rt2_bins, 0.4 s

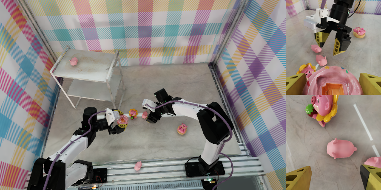R 318 -40 56, 20 53 -82, 93 -35 -1, 61. L 242 107 158, 33 -89 -30, -94 -33 -4, 62. Camera -161 28 977, 56 -3 -83, -6 -100 0

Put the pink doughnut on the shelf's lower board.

0 128 128 128 128 128 128 89 172 199 161 128 129 217 114
